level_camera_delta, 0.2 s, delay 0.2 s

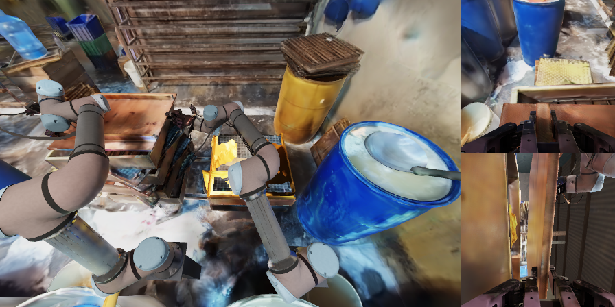R -383 652 811, -96 -14 26, 14 -99 -1, 19. L -872 604 615, -56 83 1, 3 0 100, 23. Camera 1724, -2 78 62, 100 2 0

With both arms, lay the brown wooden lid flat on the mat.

R509488499502500501481 L508497501500501500477
